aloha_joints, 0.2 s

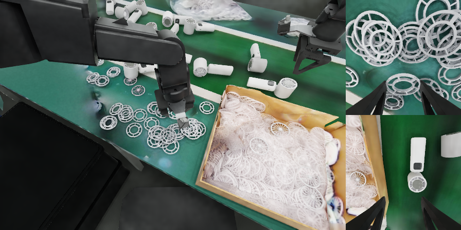R joints -96 55 111 -83 -83 39 71, 564 -336 159, 0 -1 -100, 92 -39 0, 54. L joints 80 -13 -104 93 7 -70 -16, 476 15 41, -1 -7 -100, -24 97 -7, 49. Torso joints 100. Base. Camera 217 26 467, 50 0 -86, 0 -100 0
[1.399, -0.234, -1.808, 1.627, 0.127, -1.222, -0.279, 0.49, -1.684, 0.961, 1.939, -1.451, -1.455, 0.672, 1.237, 0.54, 0.100, 0.000, 0.000, 0.000]

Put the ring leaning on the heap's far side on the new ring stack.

[1.399, -0.202, -1.800, 1.546, 0.307, -1.232, -0.495, 0.44, -1.684, 0.961, 1.939, -1.451, -1.455, 0.672, 1.237, 0.55, 0.100, 0.000, 0.000, 0.000]
